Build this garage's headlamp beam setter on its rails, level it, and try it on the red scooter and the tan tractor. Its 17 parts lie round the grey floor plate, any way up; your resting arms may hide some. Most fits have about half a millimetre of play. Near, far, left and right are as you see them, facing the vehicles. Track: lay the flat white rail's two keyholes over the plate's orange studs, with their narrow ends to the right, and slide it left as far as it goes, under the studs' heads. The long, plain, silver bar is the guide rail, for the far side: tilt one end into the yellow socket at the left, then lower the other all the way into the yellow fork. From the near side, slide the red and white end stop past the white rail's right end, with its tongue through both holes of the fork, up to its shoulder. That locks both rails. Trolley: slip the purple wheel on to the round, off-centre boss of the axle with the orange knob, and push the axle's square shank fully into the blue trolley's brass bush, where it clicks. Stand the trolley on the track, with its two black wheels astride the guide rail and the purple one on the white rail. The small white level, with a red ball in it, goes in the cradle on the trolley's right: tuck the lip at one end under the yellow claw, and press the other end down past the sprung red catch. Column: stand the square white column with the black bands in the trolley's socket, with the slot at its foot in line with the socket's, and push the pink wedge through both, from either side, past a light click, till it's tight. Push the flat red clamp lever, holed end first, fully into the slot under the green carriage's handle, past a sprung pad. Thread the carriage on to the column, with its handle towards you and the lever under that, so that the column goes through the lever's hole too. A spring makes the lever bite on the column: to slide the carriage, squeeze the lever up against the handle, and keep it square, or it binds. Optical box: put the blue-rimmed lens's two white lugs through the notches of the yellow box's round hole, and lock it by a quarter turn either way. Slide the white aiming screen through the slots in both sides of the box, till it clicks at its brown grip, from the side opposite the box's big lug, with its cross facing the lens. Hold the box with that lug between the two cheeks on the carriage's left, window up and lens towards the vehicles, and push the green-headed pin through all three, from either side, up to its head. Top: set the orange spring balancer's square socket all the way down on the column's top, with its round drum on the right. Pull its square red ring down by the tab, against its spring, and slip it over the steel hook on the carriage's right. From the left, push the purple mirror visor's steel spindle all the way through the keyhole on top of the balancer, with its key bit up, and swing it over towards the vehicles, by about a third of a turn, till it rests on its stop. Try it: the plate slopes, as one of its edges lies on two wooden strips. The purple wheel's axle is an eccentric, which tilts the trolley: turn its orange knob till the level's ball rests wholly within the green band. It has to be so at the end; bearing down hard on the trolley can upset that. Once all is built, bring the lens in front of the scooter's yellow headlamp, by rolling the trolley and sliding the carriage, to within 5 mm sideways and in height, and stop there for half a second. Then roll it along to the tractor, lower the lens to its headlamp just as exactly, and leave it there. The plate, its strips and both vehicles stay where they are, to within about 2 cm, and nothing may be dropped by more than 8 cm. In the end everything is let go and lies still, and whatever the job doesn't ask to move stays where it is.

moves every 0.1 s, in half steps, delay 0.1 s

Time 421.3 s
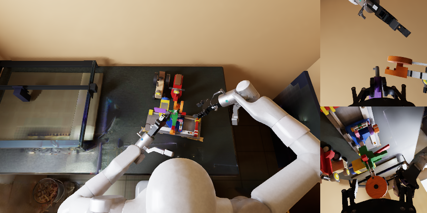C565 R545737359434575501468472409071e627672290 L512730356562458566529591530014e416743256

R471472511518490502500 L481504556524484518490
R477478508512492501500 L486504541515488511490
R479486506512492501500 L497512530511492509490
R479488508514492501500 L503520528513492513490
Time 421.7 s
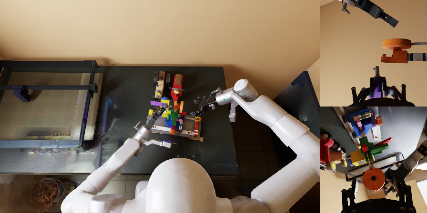C565 R541733361433574504473481406071e626671291 L509730364561456566517588543014e418744261

R477486506514492501500 L503522528513492513490
R486490503508496501500 L502510516507496507490
R484494502510494501500 L501504506
R479498506512492501500
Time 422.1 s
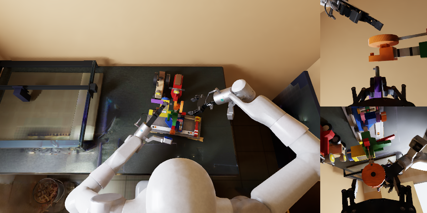C565 R538731362433574508476489403071e626671291 L509733369561455566510586550014e421745264

R478498504512492503500
R486500501506496503500
R490502501506496501500
R488504503508496501500
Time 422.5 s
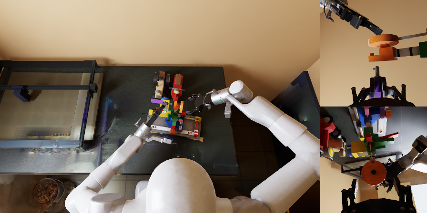C565 R535731363432573510480495402071e625671292 L509733369561455565510586550014e421745264

R486506501508494501500
R486506499506494501500
R488504501506496503500
R490502499
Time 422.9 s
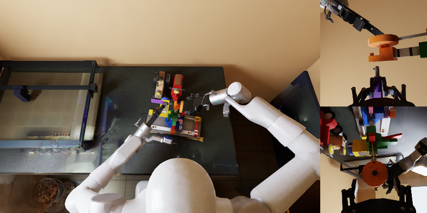C565 R533732363432572512483500401071e625672292 L509733369561455565510586550014e421745264

R494502499
hold
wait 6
R494506503 L500500502498498500490
R485514507498498500500 L500502502
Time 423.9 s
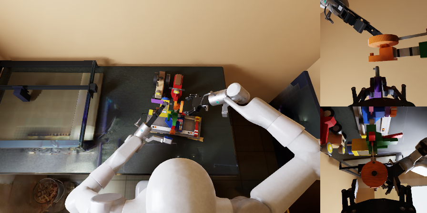C565 R532733364431571512484501401071e625672292 L509734369561455566509586550014e421745264

R488512503
R490510501
R490510501
R488512501
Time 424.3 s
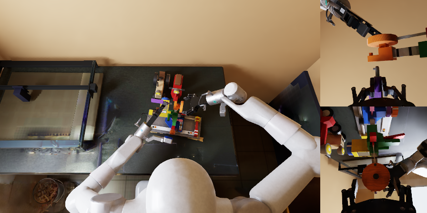C565 R530735364431572511485500401071e623673294 L509734369560456566509586550014e421745264

R490512499
R494508499
R494506499
R492508501
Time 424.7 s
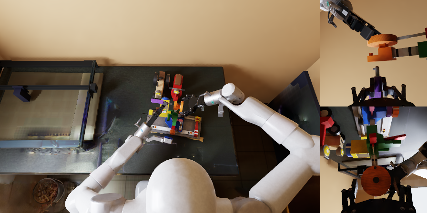C565 R529737365431572511485500401071e622674296 L509734369560456566509586549014e421745264

R492506499
R496504500
R496502500
R498502500498500500460
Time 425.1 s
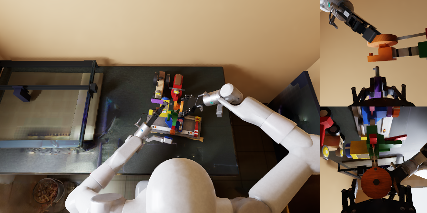C565 R527738365431572511485500401071e622674296 L509734369560456566509586549014e421745264

R498500498498500500460
R500500498500500500460
R500500498500500500460
R500500498500500500460
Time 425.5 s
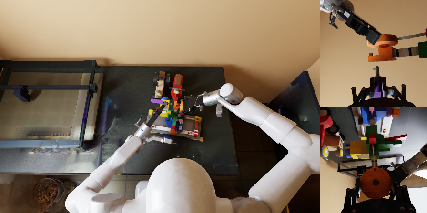C565 R527738365431572510485500401058e621674297 L509734369560456566509586549014e421745264

R500500498500500500460
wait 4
L500500500498498500490
L498500500496496500490
L504498498
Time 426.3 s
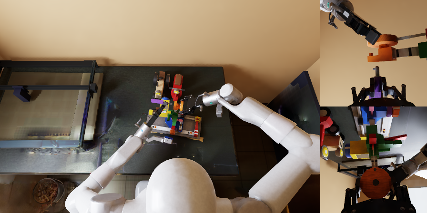C565 R527738365431572511485500401058e622674296 L509734369560456567509587549014e421745264

L510498499
L508500501
L510500499
L510500499
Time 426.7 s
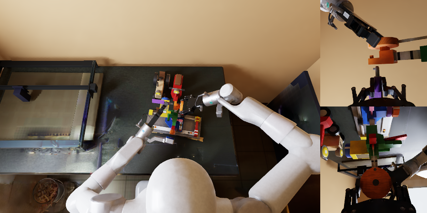C565 R527738365431572511485500401058e622674296 L510734369559457568509587548014e422746264

L510500499
L510500499
L512500499
L510498499
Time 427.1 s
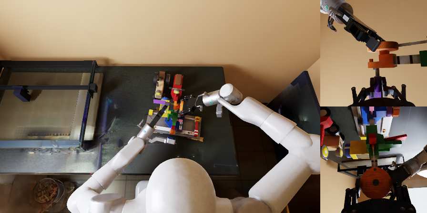C565 R527738365431572511485500401058e622674296 L512734368559457568509587548014e423746264

L506500501
hold
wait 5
L506500501
L510500499
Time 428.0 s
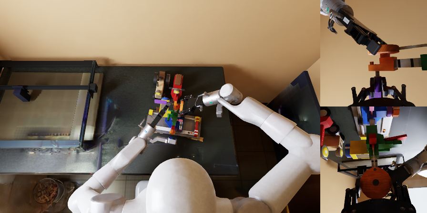C565 R527738365431572511485500401058e622674296 L514734368559457568509587548014e424746264

L510500499
L510500499
L512500499500502500490
L510500499
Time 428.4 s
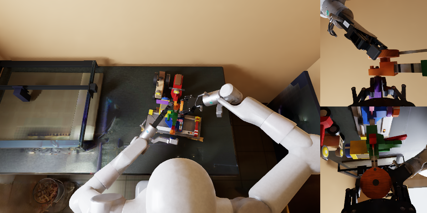C565 R527738365431572511485500401058e622674296 L516734368559457568509587548014e425747264

L506500499
hold
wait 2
L502500500492502501490
L502500500484502502490
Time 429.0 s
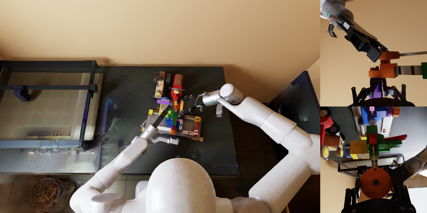C565 R527738365431572511484500401058e622674296 L517734368559457568509588547014e425747265

L500500498480502502490
L500500498480502502490
L500502498472502503490
L500502498463502505490
